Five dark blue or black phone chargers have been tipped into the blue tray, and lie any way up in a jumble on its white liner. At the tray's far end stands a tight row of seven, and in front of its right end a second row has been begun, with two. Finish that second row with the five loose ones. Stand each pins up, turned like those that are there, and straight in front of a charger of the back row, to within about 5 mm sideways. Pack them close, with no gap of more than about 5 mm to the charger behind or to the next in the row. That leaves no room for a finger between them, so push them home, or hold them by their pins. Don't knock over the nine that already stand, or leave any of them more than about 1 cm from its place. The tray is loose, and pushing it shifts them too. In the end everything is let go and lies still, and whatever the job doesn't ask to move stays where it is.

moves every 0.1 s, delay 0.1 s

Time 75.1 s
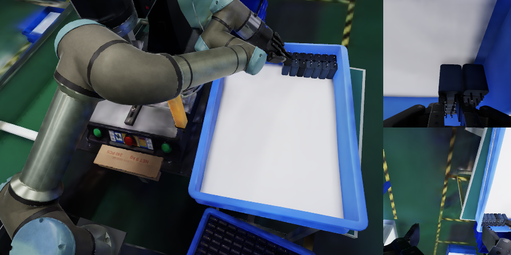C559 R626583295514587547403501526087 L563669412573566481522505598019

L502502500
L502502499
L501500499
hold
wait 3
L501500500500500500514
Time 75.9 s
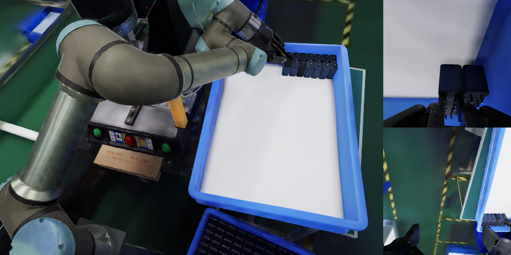C559 R626583295514587547403501526087 L563670412573566481522505598019

L501500500500500500508
L500499500500500500508
hold
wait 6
L496486501
L492472502
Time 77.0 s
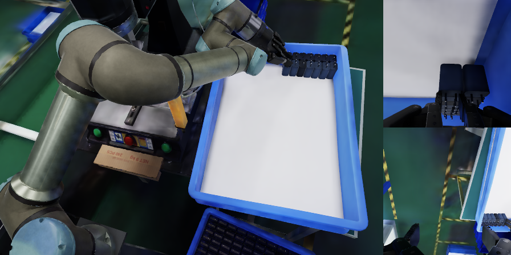C559 R626583295514587547403501526087 L563669412573566481522505597027

L493475502
L497489502
hold
hold
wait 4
L494486493500500500540
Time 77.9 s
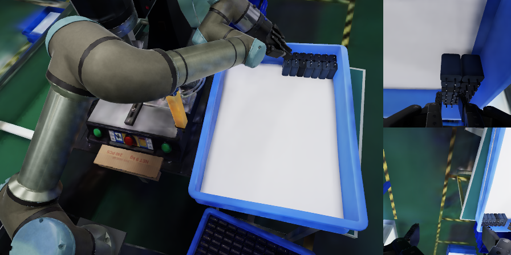C559 R626583295514587547403501526087 L562662412573566481522505597027

L489471486500500500540
L485458480500500500540
L485457480500500500540
L485458479500500500533
L486458480500500500519
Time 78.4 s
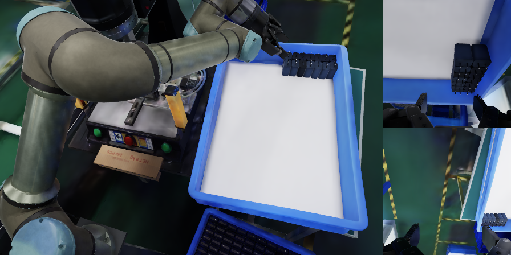C559 R626583295514587547403501526087 L556648406573566481522505597075

L492473487500500500506
L497488494
hold
hold
hold
